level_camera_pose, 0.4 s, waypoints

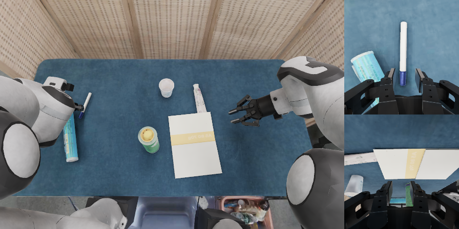R 270 720 259, -74 67 -9, 13 0 -99, 30. L -421 787 321, 5 97 23, 98 0 -20, 32. Camera 861, 2 94 35, 100 -2 0
R568680315426567491513500401030 L395697330505597523598500480032

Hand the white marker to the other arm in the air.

R568680315426567490513500401030 L395708335505597525598500479032
